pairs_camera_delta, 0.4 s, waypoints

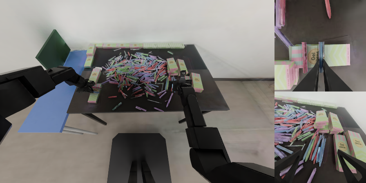R 294 -70 645, 10 -43 90, 99 -4 -13, 99. L -353 -1 678, 34 49 80, -8 86 -50, 10. Base. Camera 626, 0 -50 -87

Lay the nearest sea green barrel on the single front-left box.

R: position x=+0 y=+0 z=+0 rotation rx=-0.1 ry=+0.0 rz=+0.0 | L: position x=+0 y=+2 z=+1 rotation rx=-0.3 ry=+0.1 rz=+0.0 grip=+24
